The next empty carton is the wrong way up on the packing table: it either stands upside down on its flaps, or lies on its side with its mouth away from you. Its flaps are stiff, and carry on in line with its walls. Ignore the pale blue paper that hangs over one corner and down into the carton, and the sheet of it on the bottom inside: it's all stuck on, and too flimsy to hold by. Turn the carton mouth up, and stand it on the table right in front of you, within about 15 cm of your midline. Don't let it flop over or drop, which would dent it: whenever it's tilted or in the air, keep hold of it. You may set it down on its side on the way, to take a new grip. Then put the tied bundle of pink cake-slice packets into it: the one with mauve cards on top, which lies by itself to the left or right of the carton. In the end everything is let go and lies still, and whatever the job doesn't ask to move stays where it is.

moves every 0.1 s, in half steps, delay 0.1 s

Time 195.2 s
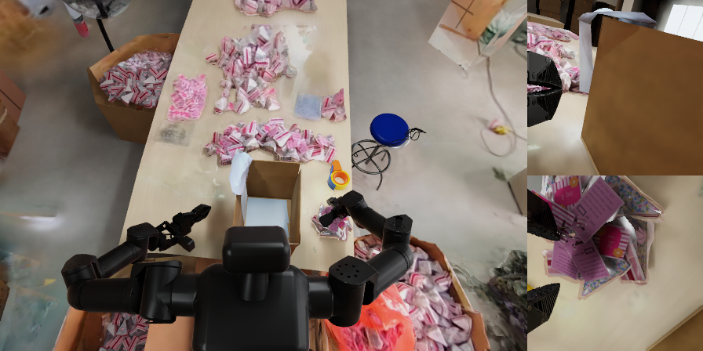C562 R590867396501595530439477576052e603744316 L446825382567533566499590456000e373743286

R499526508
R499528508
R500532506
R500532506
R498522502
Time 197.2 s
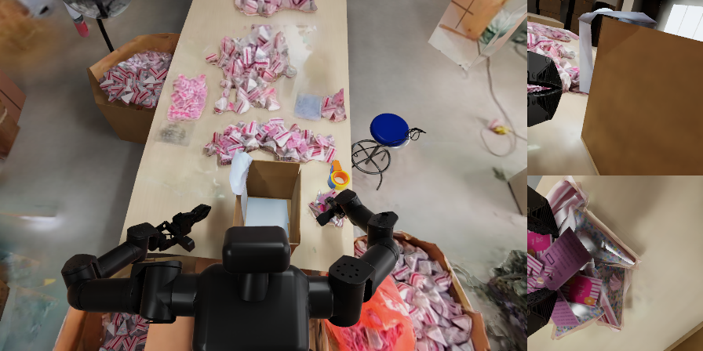C562 R590874399503596529439479576058e596749320 L446825382567533566499590456000e373743286

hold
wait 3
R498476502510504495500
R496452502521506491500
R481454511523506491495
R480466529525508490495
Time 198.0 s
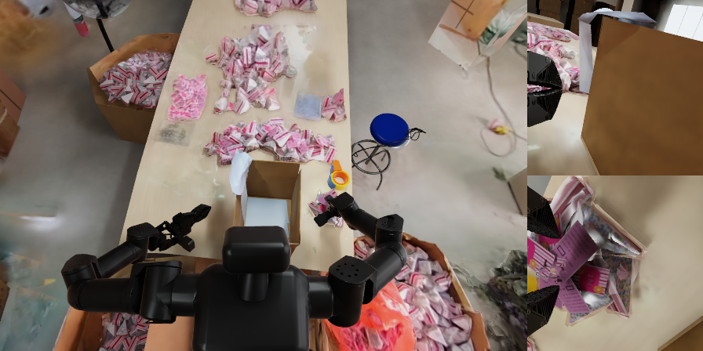C562 R590866401510591540441473576057e601747317 L446825382567533566499590456000e373743286

R476484527516504495495
R479500511
R493502508502502500500
R495500510504502498500
R493500510
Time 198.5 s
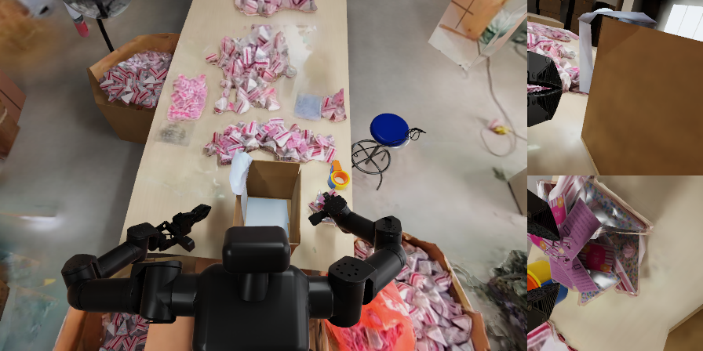C562 R587864406514587548442468575052e600748316 L446825382567533566499590456000e373743286

R496502506502500498500
R497500508
R495502508502502500500
R495502508504502500500
R495500508
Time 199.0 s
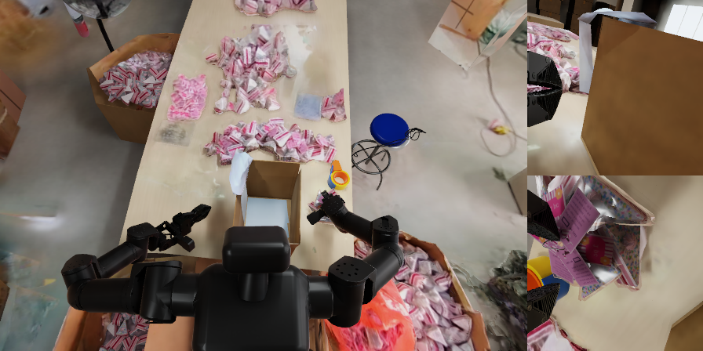C562 R586864408514586549442467575052e598750317 L446825382567533566499590456000e373743286

R498502506502500498500
R497500508
R495500508502502498500
R498500506
R498502502
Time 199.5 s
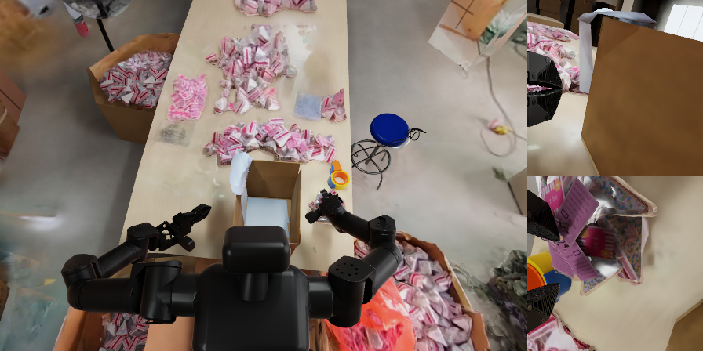C562 R585864410516585551442466574052e597750318 L446825382567533566499590456000e373743286

hold
hold
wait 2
R500504502
R500506504
R500508504
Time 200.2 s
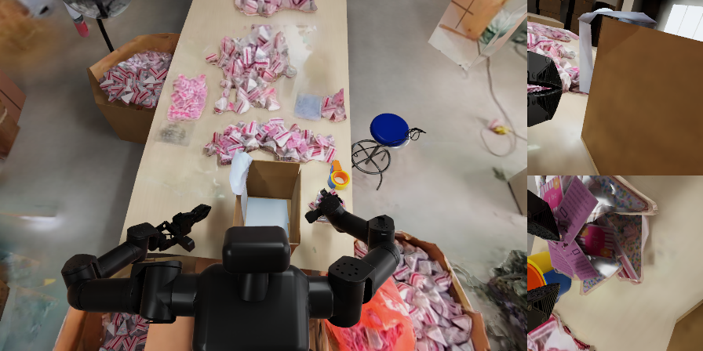C562 R585865410516585551442466575052e596751318 L446825382567533566499590456000e373743286

R500508504
R502508504
R500508504
R500508504
R500508504
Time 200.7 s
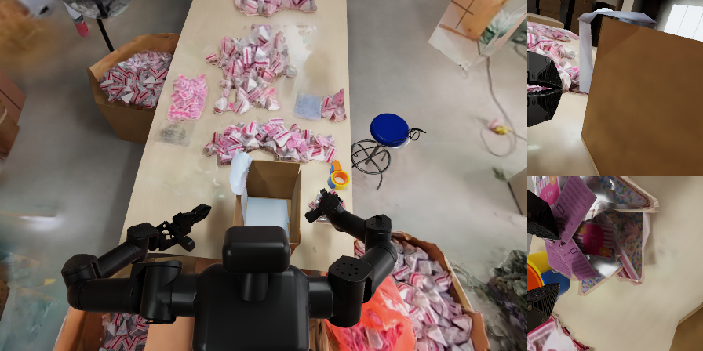C562 R585867412516585551442466575052e594752319 L446825382567533566499590456000e373743286

R500508504
R500508504
R500508504
R502508504502498500500
R502508502
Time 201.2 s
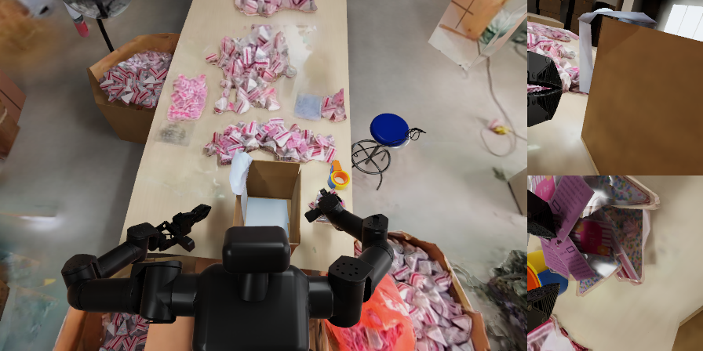C562 R586868413516584552442466574052e592753320 L446825382567533566499590456000e373743286

R502510500
R500508504
R500508504
R500508504
R500508504
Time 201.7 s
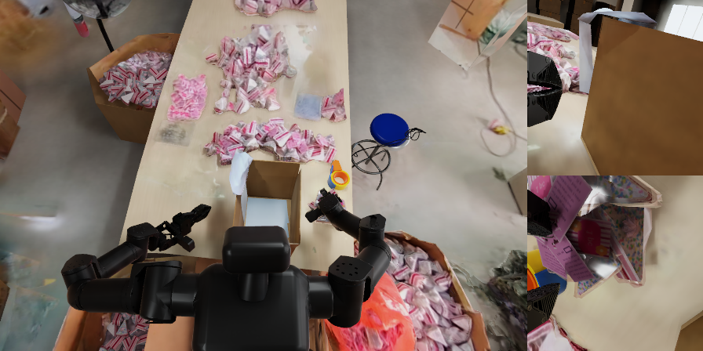C562 R586870414516584552442466574052e590754321 L446825382567533566499590456000e373743286

R500506502
R500506502
R500508504
R500510504
R500508504
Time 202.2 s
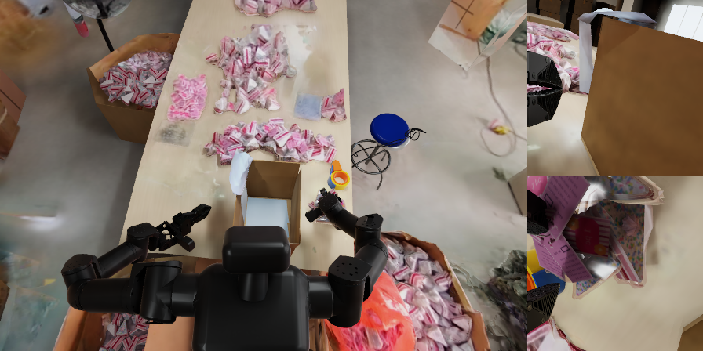C562 R586872415516584552442466574052e587755321 L446825382567533566499590456000e373743286

R500508504
R500508504
R500508504
R502508504
R500508502
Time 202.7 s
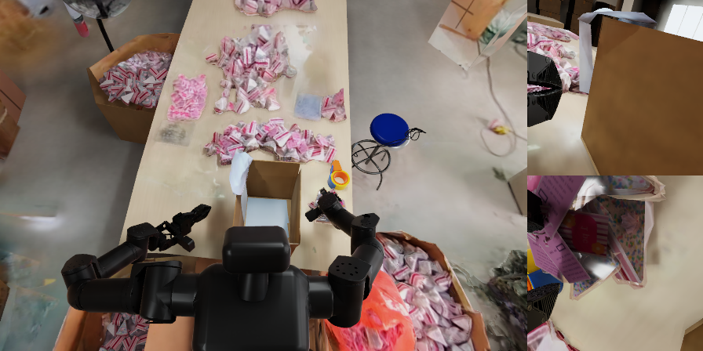C562 R587874416516584552442466574052e584757323 L446825382567533566499590456000e373743286

R500508502
R500508502
R502508504
R500508504
R498504502
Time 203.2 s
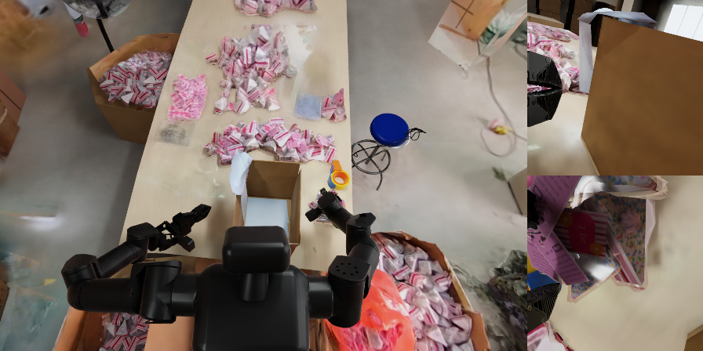C562 R587876417516584552442466574052e580758324 L446825382567533566499590456000e373743286

R498504502
R502506504
R502508504
R500508504
R500506504
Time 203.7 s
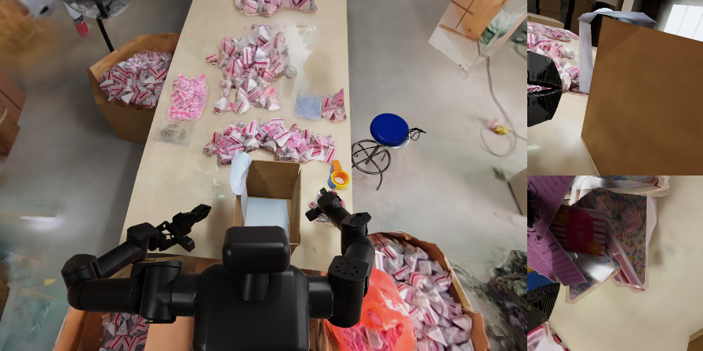C562 R588877418516584552442466574052e576759324 L446825382567533566499590456000e373743286

R498504502
hold
hold
hold
hold
R500500500500500500460
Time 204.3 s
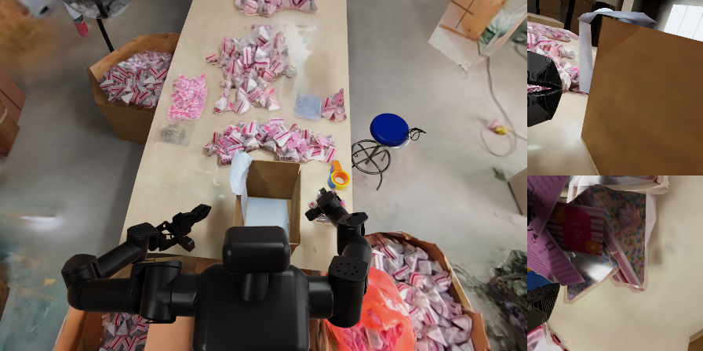C562 R587878418516584552442466574052e574760325 L446825382567533566499590456000e373743286

R500500500500500500460
R500500500500500500460
R500500500500500500470
R500500500500500500471
R500500500500500500471
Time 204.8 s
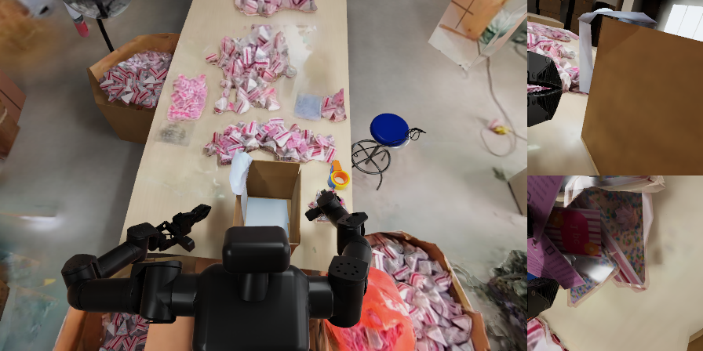C562 R587878418516584552442465574030e576759325 L446825382567533566499590456000e373743286

R500500500498500500471
R500476500
R500454500
R502420504
R504400506500498500490
R499382508500496500490
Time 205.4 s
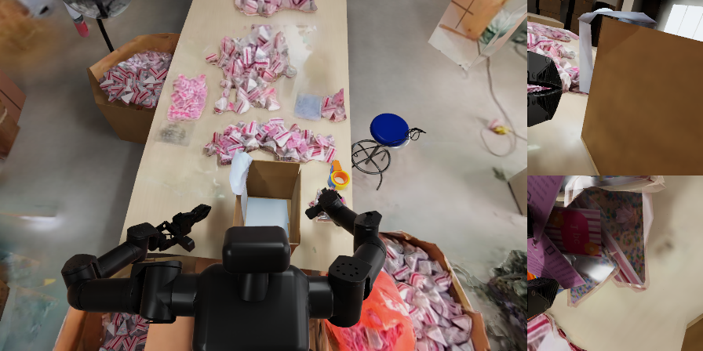C562 R586866416516586549441468574030e590751322 L446825382567533566499590456000e373743286

R501372510500496498490
R497368510500496498490
R497368510500496498490
R495368510500494498490
R495368510500494498490
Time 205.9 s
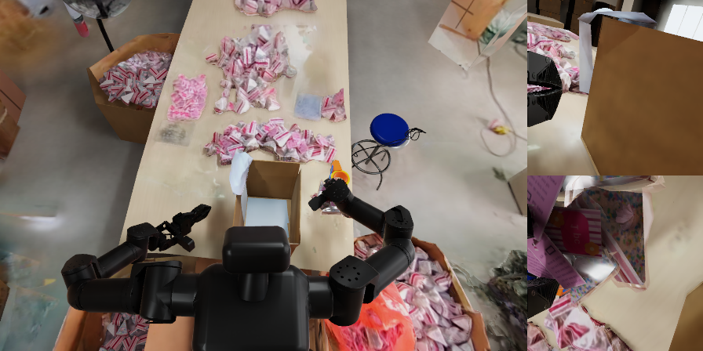C562 R585837415516587546438473573030e607736318 L446825382567533566499590456000e373743286

R495368508500496498490
R493368508500496498490
R492368507498494498490
R493366510498494498490
R493364512500494498490
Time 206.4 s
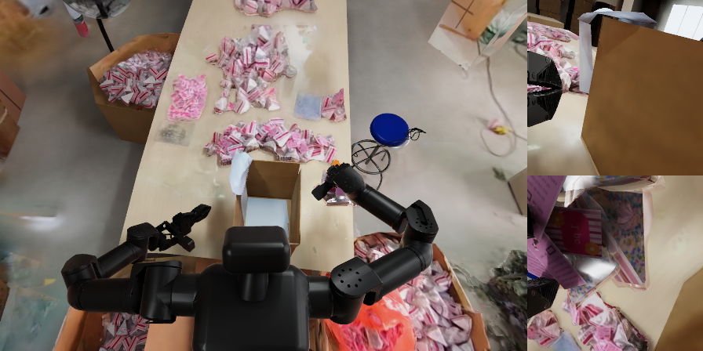C562 R583808414516589542434478571030e614723315 L446825382567533566499590456000e373743286

R493364510
R493366508502496500490
R493368508500496498490
R497414510
R495460510
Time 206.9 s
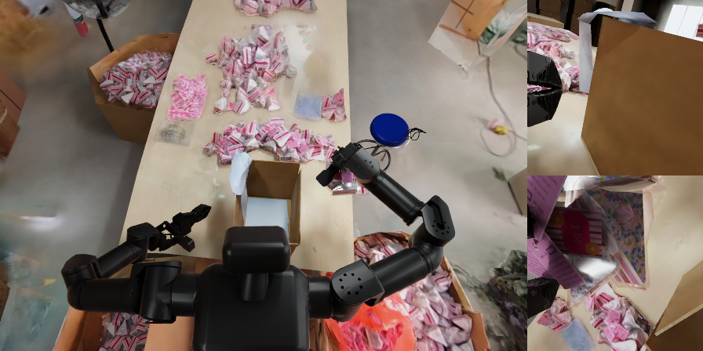C562 R582780415516590542431480570030e616715314 L446825382567533566499590456000e373743286

R500494502
R500496502
R500496502
R500496502
R500496502
R500496502
R500496502
R500496502
R500496502
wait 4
R474500500500496502490e495498508
R402498500497484508490e480496533
R310496492493468514490e456490565
R249490474489458515490e432478588
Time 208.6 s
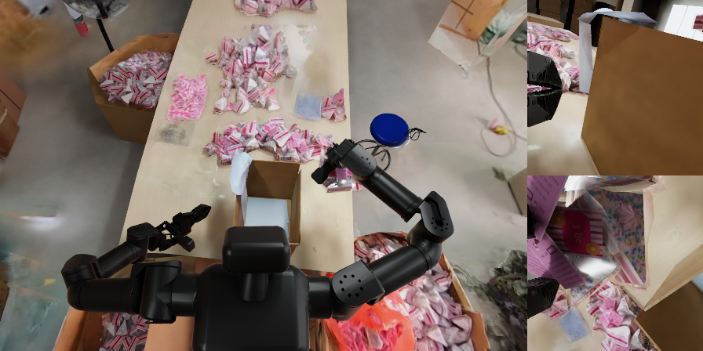C562 R564779414507591541426477563030e611712320 L446825382567533566499590456000e373743286

R231486447487452509490e416464597
R253486420486452501490e406454590
R298494407486456495490e407450574
R357500417491466491490e422454553
R420502443494478494490e448466531
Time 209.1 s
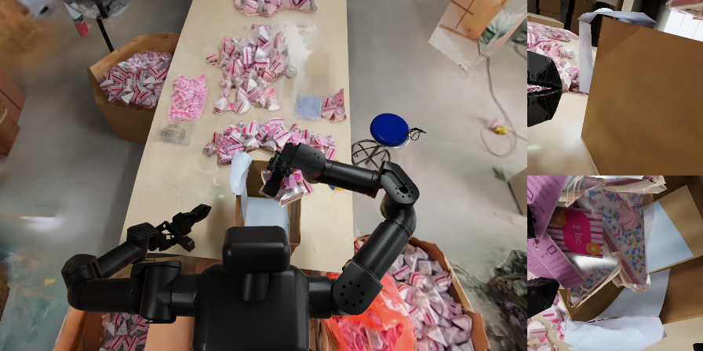C562 R510778395492596528408482536030e594704338 L446825382567533566499590456000e373743286

R467502476498490496490e477484513
R494500496
hold
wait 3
R498518504498502502490e496508504
R491560515496508504490e483528511
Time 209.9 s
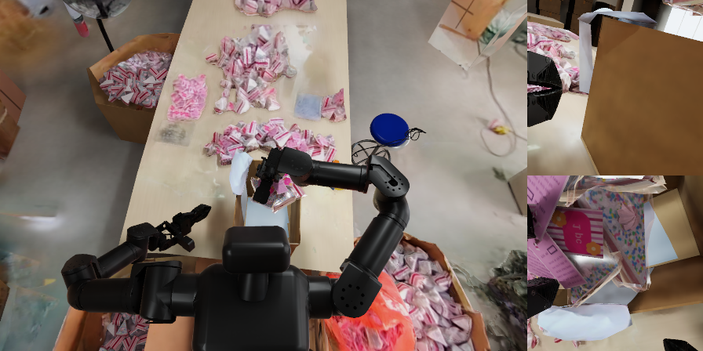C562 R506778393492596528407483532030e587704342 L446825382567533566499590456000e373743286

R486620529494516506490e467556520
R484680531493520508490e450584523
R488724525494522506490e437608518
R499750510498520500490e427624509
R505754492504516498490e422630495
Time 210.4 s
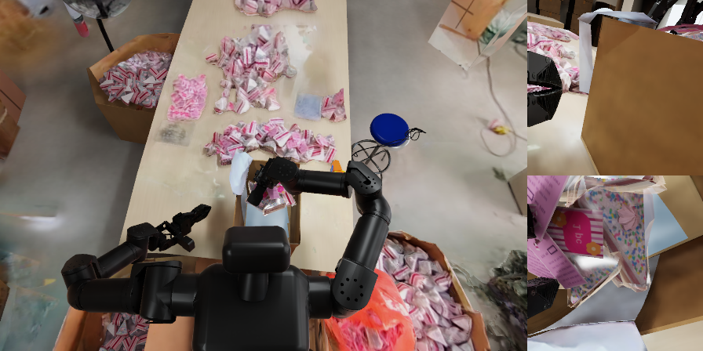C562 R502820403491595529415477548030e577721344 L446825382567533566499590456000e373743286

R506740470508510497490e423628481
R505710460510504495490e426618469
R499668454512498495490e434602462
R497620460512496497490e450576465
R496574468506498498490e470548474
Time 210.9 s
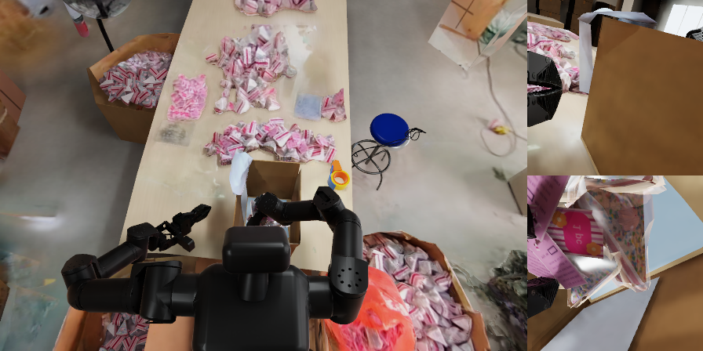C562 R503865398494591541416473547030e562745340 L446825382567533566499590456000e373743286

R497532484e487522487
R498508496
hold
hold
hold
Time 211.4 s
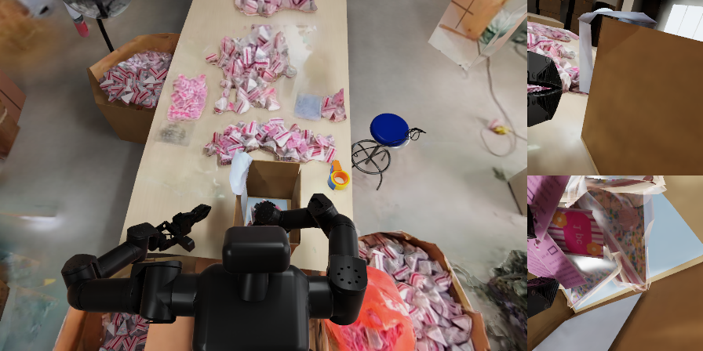C562 R503869396494591541416473547030e558750337 L446825382567533566499590456000e373743286

R502514500
R502526498500498500480
R502534494
R502532494
R500500500
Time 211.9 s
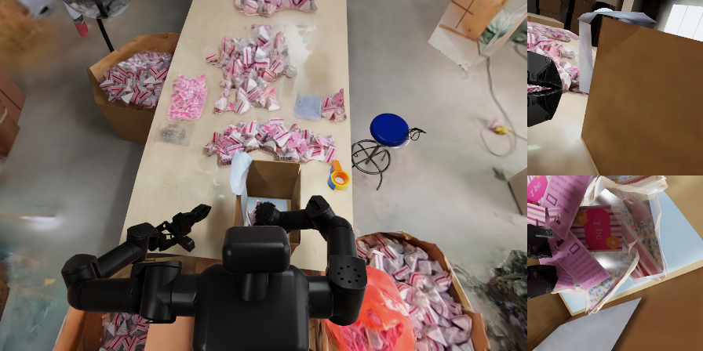C562 R503873397494590542416472546000e556752336 L446825382567533566499590456000e373743286

R500500500
hold
R502506500
R498504496
R500502496
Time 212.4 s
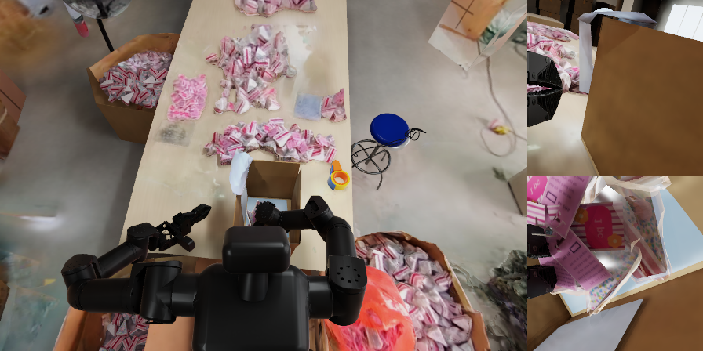C562 R503873397494591542416473546000e557751337 L446825382567533566499590456000e373743286

R500502496
R500502496
R502474496498502500514
R502446498494502502508
R501418510492502503520
R505406518490504501514
R501394520490502501531
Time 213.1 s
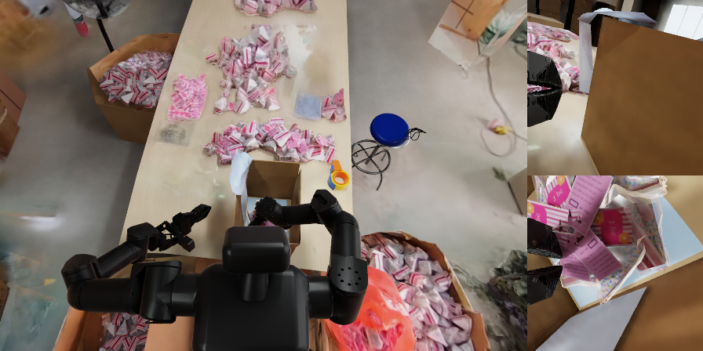C562 R503860397494593536417476550017e563743340 L446825382567533566499590456000e373743286

R499384522490498503524e549438519
R499378520492496503526e551436515
R499380518494498504516
R497380510496494502510
R500380506498492502500
